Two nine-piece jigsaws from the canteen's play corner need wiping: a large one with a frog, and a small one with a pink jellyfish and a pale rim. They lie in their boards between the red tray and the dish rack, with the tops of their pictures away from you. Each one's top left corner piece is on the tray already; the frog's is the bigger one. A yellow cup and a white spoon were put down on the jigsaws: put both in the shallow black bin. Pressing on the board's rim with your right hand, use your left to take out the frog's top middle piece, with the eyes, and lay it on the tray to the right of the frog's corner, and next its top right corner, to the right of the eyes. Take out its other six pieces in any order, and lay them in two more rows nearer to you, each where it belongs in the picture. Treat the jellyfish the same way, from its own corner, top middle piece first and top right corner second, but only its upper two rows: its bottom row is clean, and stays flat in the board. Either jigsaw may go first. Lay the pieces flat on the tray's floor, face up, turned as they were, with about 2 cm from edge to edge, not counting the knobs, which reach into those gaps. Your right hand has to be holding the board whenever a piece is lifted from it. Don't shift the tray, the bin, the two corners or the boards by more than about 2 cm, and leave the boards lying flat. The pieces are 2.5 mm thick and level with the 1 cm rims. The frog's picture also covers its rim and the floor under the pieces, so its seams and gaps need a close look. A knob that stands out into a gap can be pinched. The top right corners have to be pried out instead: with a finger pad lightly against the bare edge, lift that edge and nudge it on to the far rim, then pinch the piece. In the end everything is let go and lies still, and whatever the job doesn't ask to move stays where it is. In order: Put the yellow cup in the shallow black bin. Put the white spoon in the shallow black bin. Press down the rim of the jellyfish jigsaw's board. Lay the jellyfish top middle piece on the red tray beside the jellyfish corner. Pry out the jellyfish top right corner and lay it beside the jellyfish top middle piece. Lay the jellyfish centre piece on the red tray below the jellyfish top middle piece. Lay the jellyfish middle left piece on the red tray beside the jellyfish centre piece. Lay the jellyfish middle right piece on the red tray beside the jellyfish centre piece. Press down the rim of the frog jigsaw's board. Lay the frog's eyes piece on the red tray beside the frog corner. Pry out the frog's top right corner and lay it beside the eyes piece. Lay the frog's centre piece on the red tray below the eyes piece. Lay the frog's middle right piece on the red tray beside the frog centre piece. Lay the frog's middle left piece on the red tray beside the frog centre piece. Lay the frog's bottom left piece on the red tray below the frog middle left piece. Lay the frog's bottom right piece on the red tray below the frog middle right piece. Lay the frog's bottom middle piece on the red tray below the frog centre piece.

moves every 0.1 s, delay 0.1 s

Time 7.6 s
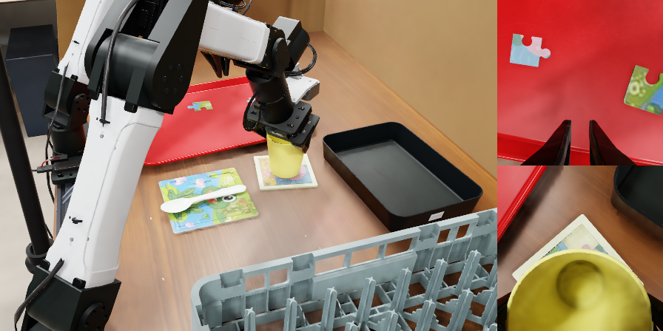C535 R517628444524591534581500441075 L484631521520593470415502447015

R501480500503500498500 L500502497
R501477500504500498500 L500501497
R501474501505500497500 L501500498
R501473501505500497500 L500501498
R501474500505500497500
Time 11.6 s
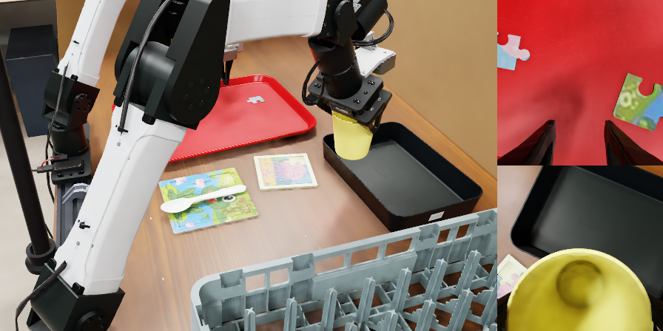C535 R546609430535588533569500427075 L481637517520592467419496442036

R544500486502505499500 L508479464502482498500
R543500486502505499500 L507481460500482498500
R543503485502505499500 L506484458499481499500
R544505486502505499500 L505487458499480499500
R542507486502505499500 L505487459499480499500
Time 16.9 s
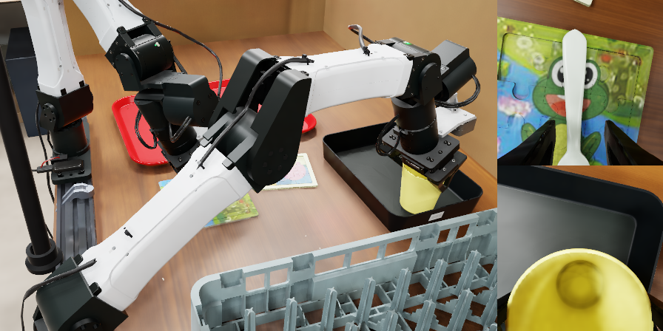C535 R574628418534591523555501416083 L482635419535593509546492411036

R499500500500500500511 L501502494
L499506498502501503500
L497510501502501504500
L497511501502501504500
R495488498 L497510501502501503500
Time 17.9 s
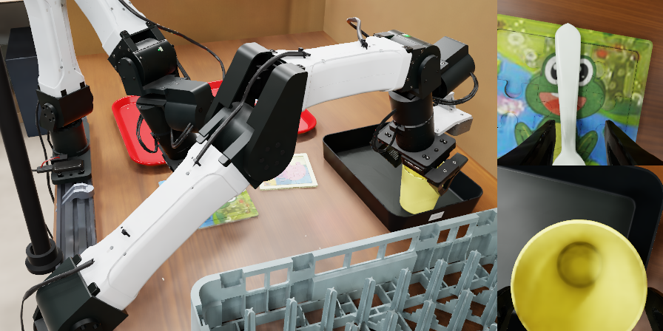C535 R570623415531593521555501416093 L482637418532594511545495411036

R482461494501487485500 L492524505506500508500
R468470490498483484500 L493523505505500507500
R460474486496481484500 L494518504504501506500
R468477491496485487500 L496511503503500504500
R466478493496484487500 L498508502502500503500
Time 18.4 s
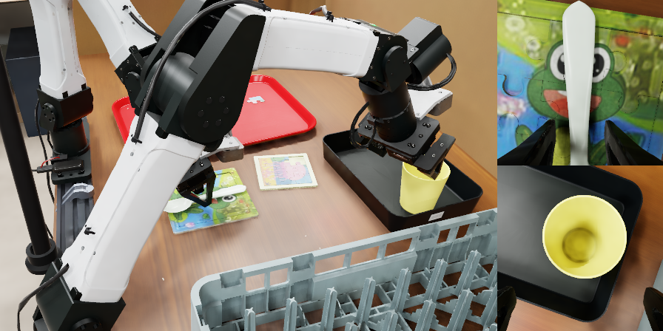C535 R560615410542586527567491426093 L480643419526595515545502410036

R464479493496483485500 L499506502
R469482494496486488500 L499505502
R469478494497485486500 L499503501500500500500
R466479493497483484500 L500500500
R470484493496486488500
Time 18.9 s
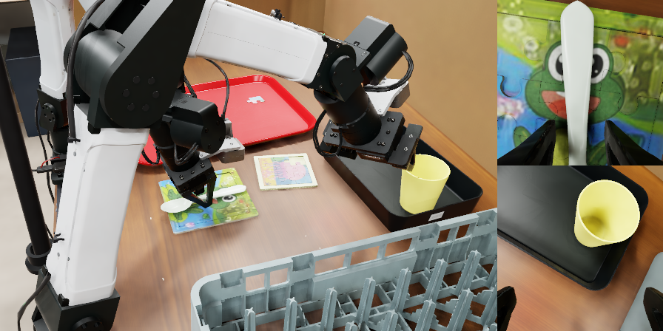C535 R547612406550580533576477440093 L480642419526595515545502410036

R468482494496485487500 L499500501500500500495
R466483493497484485500 L500500500499500499495
R470487493497486488500 L500500501500500500492
R469484494497485487500 L499500501500500500492
R468486494497484486500 L499501501500500500492
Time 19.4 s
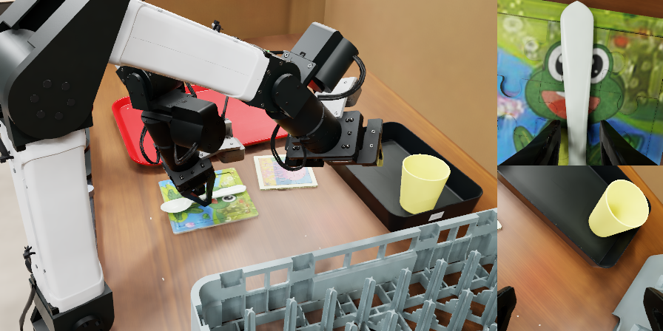C535 R536609402556573540581463454093 L480642419526595515545502410025

R469489495497486488500 L499501501500500500492
R475487498497484486500 L499501501500500500492
R478489499497482485500 L499501501500500500492
R483493500497485489500 L499501501500500500493
R488493503498490493500 L499501501500500500494
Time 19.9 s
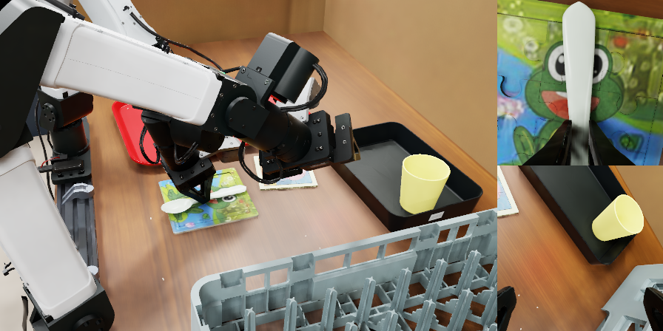C535 R527607399560566546580449469093 L480642419526595515545502410013

R493493505500494497500 L501495500499500498495
R494493505501496498500 L502490499497500497495
R494492505502496498500 L503488498497500496506
R494493505502496499500 L502492499498500497500
R495494505501497499500 L500495500499500498500
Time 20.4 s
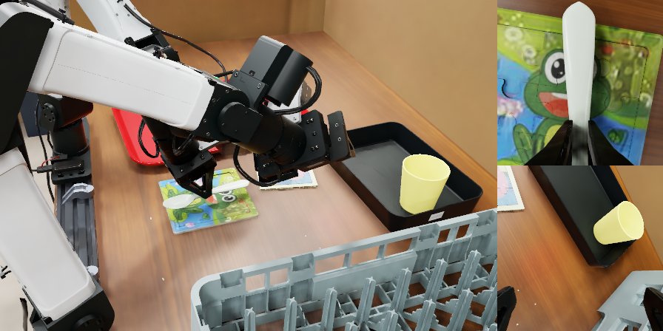C535 R525606399559564549580446474093 L482638418531594512545496411012

R497497503 L500495500498500498500
R499498502 L501494500
L501494499498501498500
L501495499
L500497500
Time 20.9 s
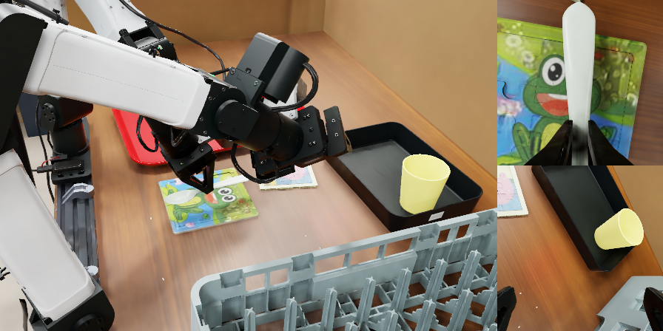C535 R524606400559564550580445475093 L483635417534593509544492411012

hold
hold
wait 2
L508489504501504500500
L517477507502507500500
L525467507502510499500
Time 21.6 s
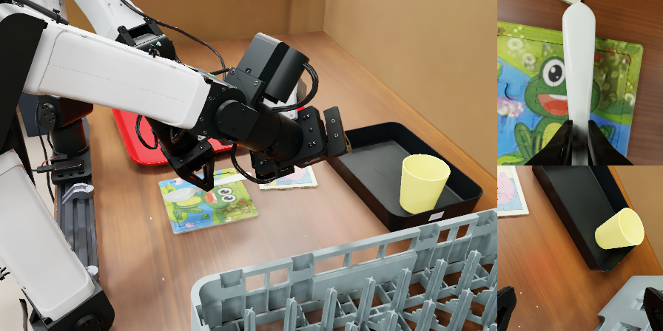C535 R524606399558564550580446476093 L483633420533594511543495410013

R501498500 L536467505501512497500
R501498500 L539473507502513498500
R501498500 L527485505502511499500
R501498500 L514496501502508501500
R501498500 L504504497501506503500
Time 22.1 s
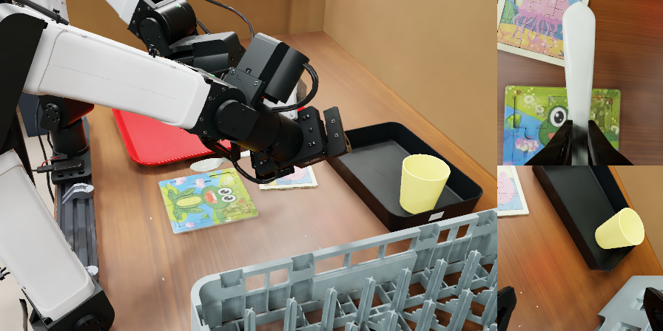C535 R524606399558564550580446476093 L494623423539592508534494406013

R501498500 L504504497500503503500
R501498500 L504503497
L504502498
L503502498
L502501499
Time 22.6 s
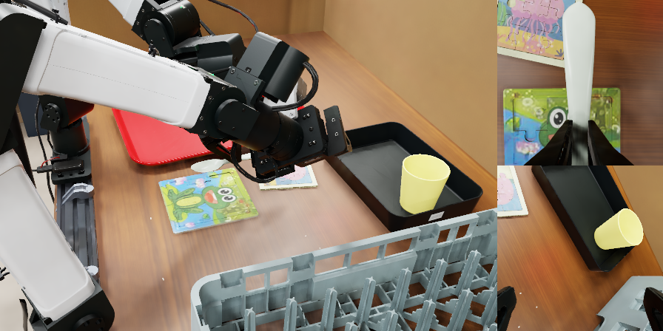C535 R524606400559564550580445475093 L495623422537593508530496405013

hold
hold
hold
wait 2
R500500500500500500495 L507498514502504499500
R500500500500500500495 L513496527503508499500
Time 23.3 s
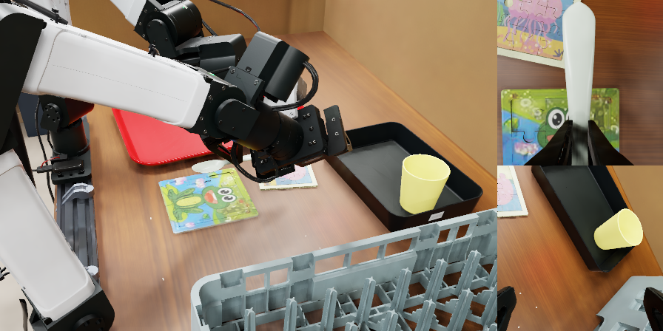C535 R524605400559564550580445475091 L495624423536593507530496405013

R500500500500500500492 L513496525503509499500
R500500500500500500492 L521495518503512498500
R500500500500500500492 L530494514503513498500
R500500500500500500492 L538494516503513498500
R500500500500500500492 L527498510503511499500
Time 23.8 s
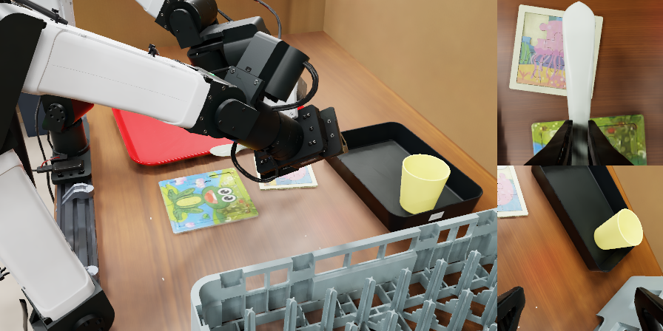C535 R524605400559564550580445475077 L506622434538592508522500402013

R500500500500500500492 L527499509503512499500
R500500500500500500492 L532499510502512499500
R500500500500500500492 L538499515503512498500
R500500500500500500492 L540499514503513498500
R500500500500500500492 L540499511503514498500
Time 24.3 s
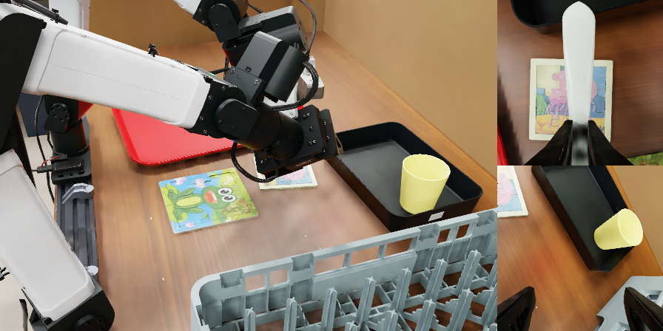C535 R524605400559564550580445475062 L519622441539592507510504401013

R500500500500500500492 L540499510503514499500
R500500500500500500492 L540500508503514499500
R500500500500500500492 L540500506504514500500
R500500500500500500492 L539501505503514500500
R500500500500500500492 L540501504503514499500
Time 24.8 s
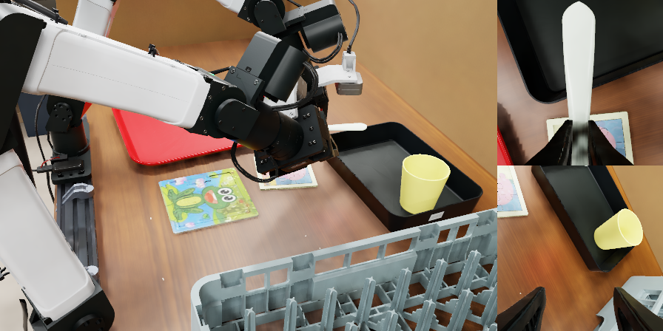C535 R524605400559564550580445475049 L535622445541591506497508400013

R500500500500500500492 L541501505503513499500
R500500500500500500492 L540501504503513499500
R500500500500500500492 L541503504503513499500
R500500500500500500492 L541505504503513499500
R500500500500500500492 L541506504503512499500
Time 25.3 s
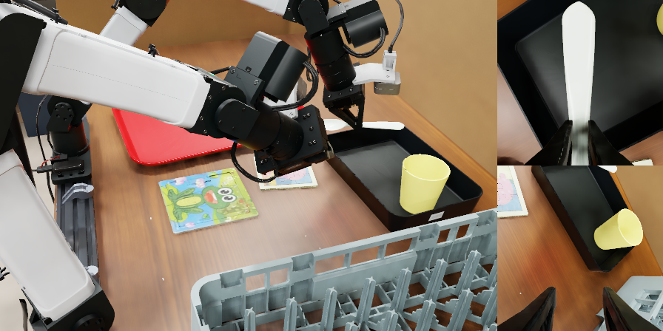C535 R524605400559564550580445475033 L554622449542591504482513403013

R496505509501500500492 L536508501504514499500
R491509518501500500492 L533508498504516499500
R486517527502501500492 L520511496503512500500
R485528529500503501492 L511514496501508500500
R487535522498504503492 L502514497500504502500
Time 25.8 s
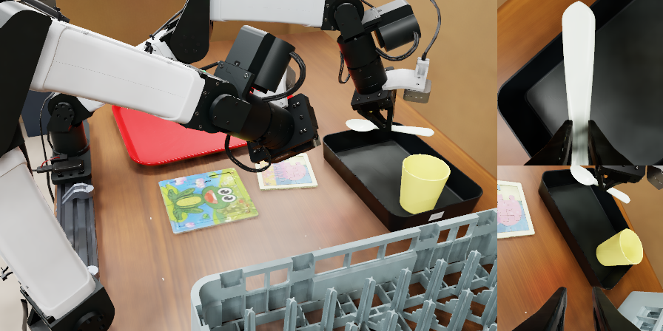C535 R521604410559558556579443476018 L565626450542591502468517407013

R486542518497505504492 L500517497499503503500
R485543518498505504494 L499523497499502504500
R484545517497505504495 L497526498499501505500
R484548516496505504495 L497528497499501505500
R485548516496505503495 L497526498499501505500
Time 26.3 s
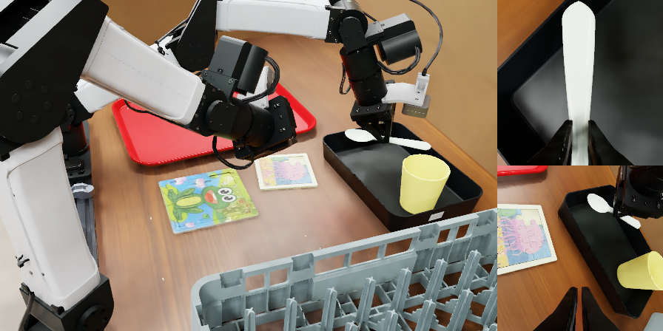C535 R516611421559558557579444475004 L565632450539592502466516407013

R484548515496505503500 L496524498499501504500
R485547514497505503500 L497521498499500504500
R488542512497505502500 L497517498499500503500
R490538510497504502500 L497516497499500503500
R492532508498504501506 L497514497498500503500
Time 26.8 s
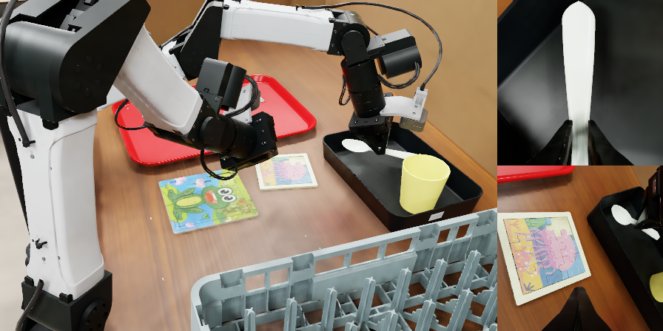C535 R510624430558559556580445475000 L564638450535594502465515408013

R495525508499504501500 L497514497
R497518505499504501500 L497513497
R498516504500504500500 L498510498
R498515504500503500500 L498510498
R497517504 L498510498
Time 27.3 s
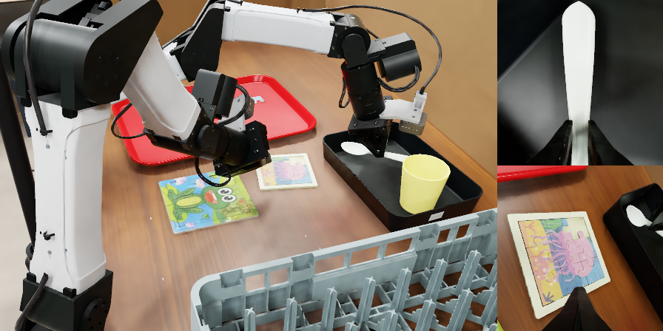C535 R507630434559559555579445474000 L564639450534594502465515408013

R497517503 L497511498
R498516504 L497511498
R497516504500503500500 L496511498
R498516502 L498506498
R498514500 L498505498
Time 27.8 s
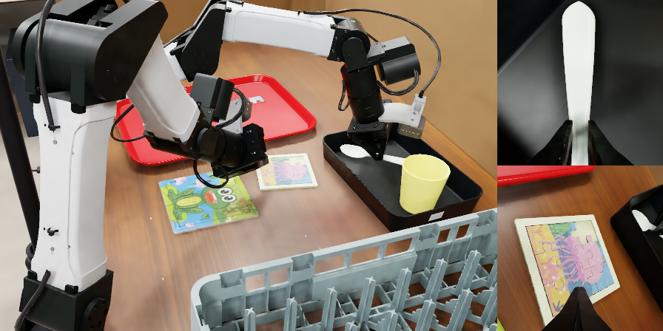C535 R506632436559559555579445474000 L564641449534594501465514408013

R500512498 L498505498
R500511499 L498505498
R500511499 L498504499
R500511498 L499502499
R499509497
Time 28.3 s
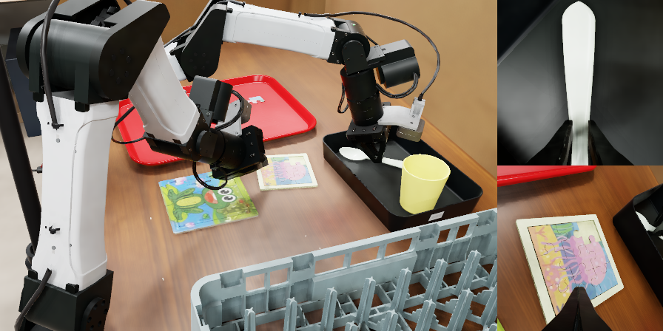C535 R506634437560559554579445473000 L563642449533594501464513408013

R499506498
R499504498
R499504498
R500502498
R499502498
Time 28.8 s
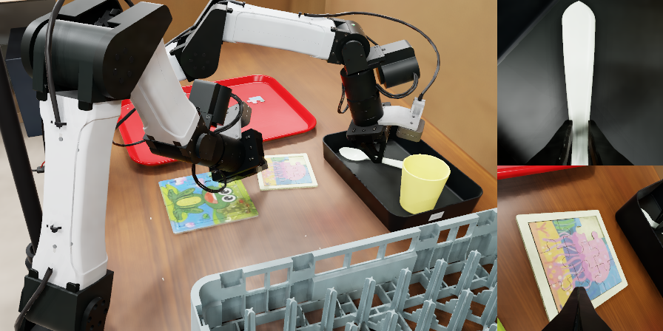C535 R506635436560559553579445472000 L563642449533594500464513407013

R499502498
R499502498
R499502498
R499502498
R499502499
R499502498
R499502499
R499502499
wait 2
R497501502500499500490 L500500500501500500518
R495502504 L500499500501500500518
R496502503499499501500 L500499500501500500510
R498502501
R500501501
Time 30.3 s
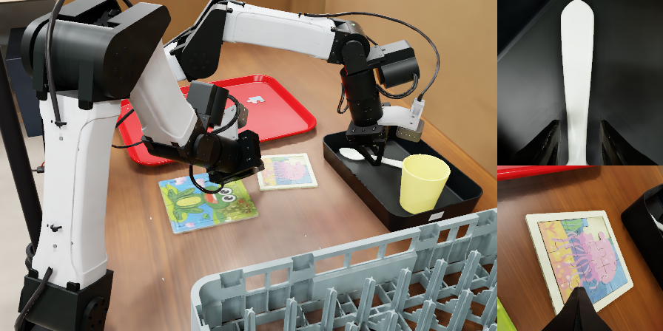C535 R505636437560560554579445473000 L563642449532595500464513407029

R501501500
R501502500 L503488501500500498500
R500502500 L505477501500500496500
R501503500 L508464501500500492500
R500502500 L509456500500500490500
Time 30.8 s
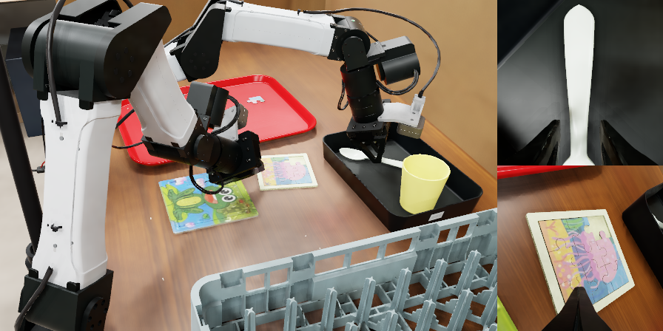C535 R505637437560560554579445473000 L563640449533594500464513407029

R500502500499501500500 L508451500500500490500
R500502500 L507448500500500490500
R501502500 L499459500503508494487
R501502500 L491467500505515497487
L481472499507522500494
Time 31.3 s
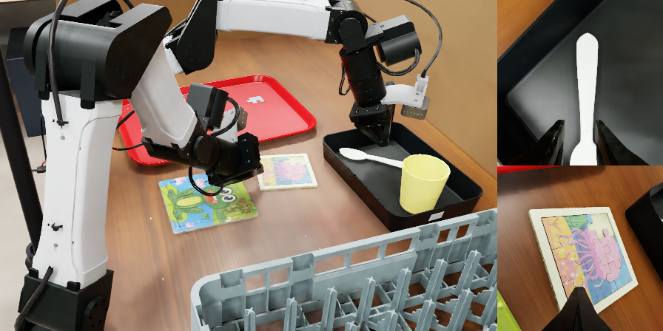C535 R504638437559561553579445474000 L564630449539592500462516409017

R501501500499500501500 L473476499508525502500
R501501500 L470479499508527502500
R501502500 L470481499508528502500
R501506499498500501500 L470483499507529502500
R500510498497500501500 L470485500507529502500
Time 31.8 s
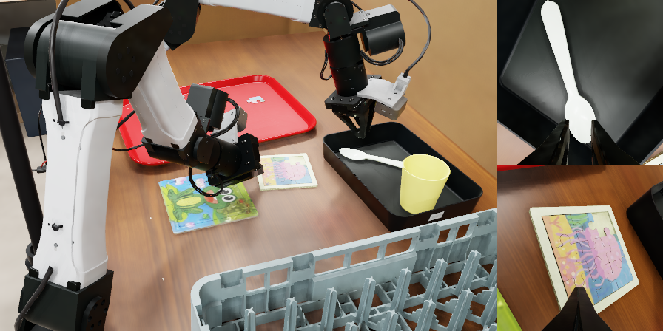C535 R504638437559561553579445474000 L552627449531595500438520424017

R500510498497500501500 L470487500507529502500
R501508498 L470488499507529502500
R501506499498500501500 L470489499507529502500
R501507499 L469491499507529502500
R501507499 L469494499507529502500
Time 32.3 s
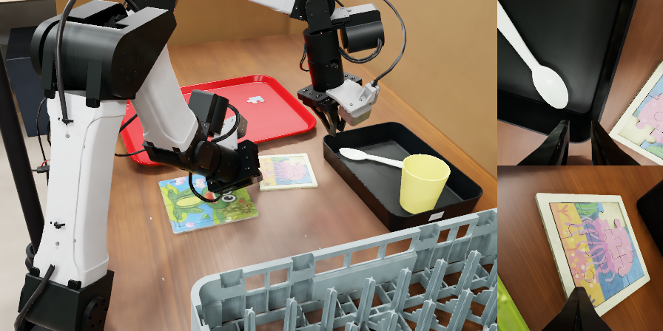C535 R504642436559563551580445476000 L537626449522597499414519453017

R501508498498500501500 L469496499507529502500
R500508498497500501500 L475496499508529503500
R500508497497500501500 L480495500508529503500
R500508498497500501500 L486504500506521504500
R500508498497500501500 L489512499504514505500
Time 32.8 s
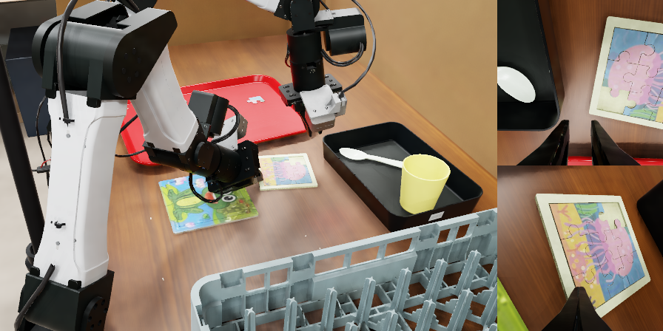C535 R504642436559563551580445475000 L529628450517599501403517482017

R500508498 L491518498502509505500
R500508498 L490523497501506507500
R500507498 L489527497501505508500
R500507498 L489528497501504508500
R500507498 L490523497501504507500
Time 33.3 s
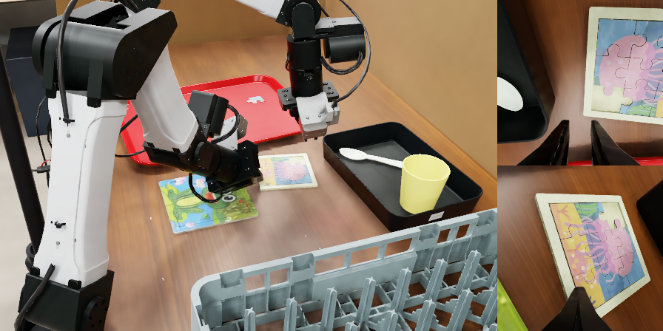C535 R504642436559563551580445475000 L528632451513599501402513487017

R500507498 L490520497501503507500
R500507498 L491519497501503506500
R500507498 L492519497500503506500
R500507498 L492519497500503506500
R500507498 L492519497500503505500
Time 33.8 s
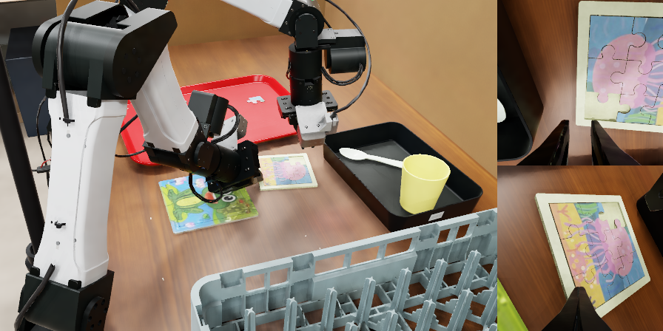C535 R504642436559563551580445475000 L527636451510600502401510487017

R500507498 L493515497500503504500
R500507498 L493512496500503504500
R500507498 L492511497500503504500
R500507498 L493511497500503504500
R500507498 L493511497500503504500
R500507498 L494511497500503503500
R500507498 L494509497500503503500
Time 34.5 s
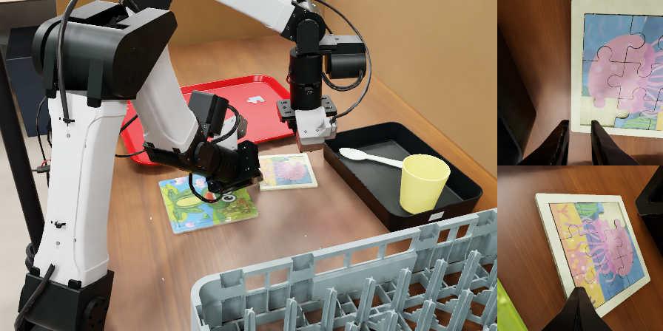C535 R504642436559563551580445475000 L526638451507600502401507488017

R500507498 L495506497500502502500
R500507498 L498503498
R500507498
R500507498
R500507498
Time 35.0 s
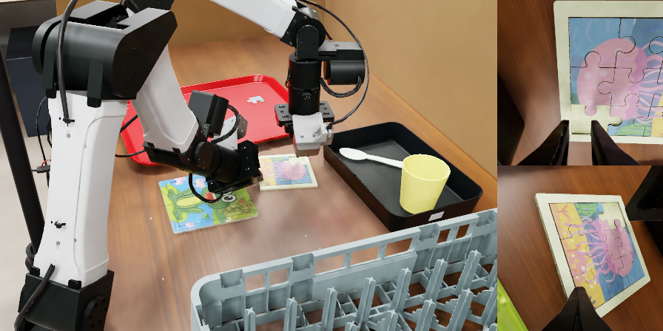C535 R504642436559563551580445475000 L525640450505600502401505490017

R500507498 L498501501
R500507498 L497502501500501501500
R500507498 L497503501
R500507498 L499504501500501501500
R500507498 L499506501500500502500
R500507498 L499508501
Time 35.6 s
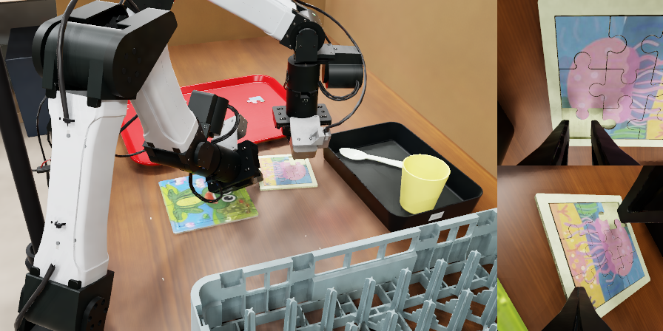C535 R504642436559563551580445475000 L523642450502600502400502491017

R500507498 L500507501500500501500
R500507498 L500506501500500502500
R500507498 L500506501
R500507498 L502504501
R500507498 L503502501
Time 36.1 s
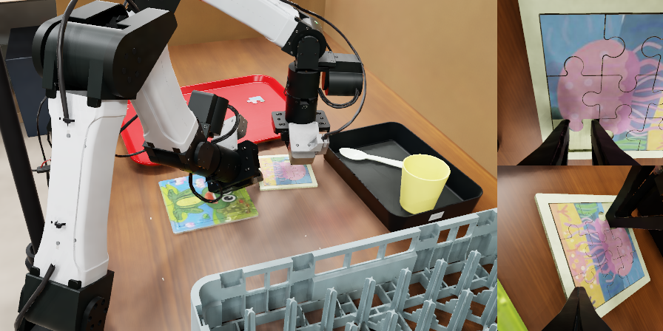C535 R504642436559562551579445475000 L522644450500600502400500491017

R500506498 L502502501
R500506498 L502502501
R500506498 L502502501
R499506498 L502502501
R499506498 L502502501
R499506498 L501502501
R500506498 L502502501
R500506498 L501502501
R500506498 L501502501500499500489
R499506498 L501502501500499500489
R499506498 L503502501
R500506498 L503502501
R500506498 L503502501
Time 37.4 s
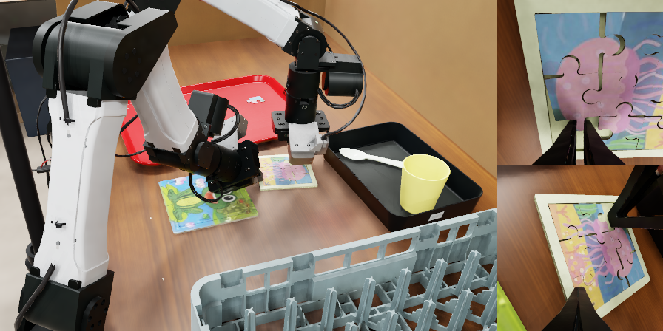C535 R504642436559562551579445475000 L522644450499600502400499491007

R499506498 L503502501
R499506498 L506490501500499496500
R499506498 L509477501500499493500
R500506498 L512467501500499490500
R500506498 L514458501500499488500
R500506498 L514453501500499486500
R500506498 L515449501500499485500
R499506498 L513456501500499487500
R499506498 L509467501500499491500
R499507498 L507474501500499493500
